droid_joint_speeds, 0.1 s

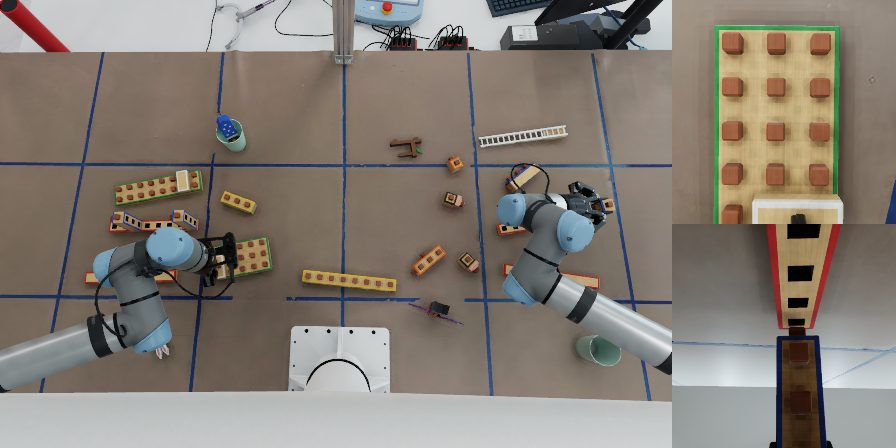R joints 37 -86 106 -126 70 -38, 433 -680 118, 15 -92 -35, 99 16 0, 32. L joints -25 -90 -117 -106 -106 7, 284 341 45, -1 1 -100, -98 -19 1, 0. Camera 143 -10 1103, 24 2 -97, 1 -100 -2

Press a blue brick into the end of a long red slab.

[-0.01, 0.02, -0.04, -0.01, 0.00, 0.04, 1.00, -0.01, 0.00, -0.03, 0.03, 0.00, 0.01, 1.00]
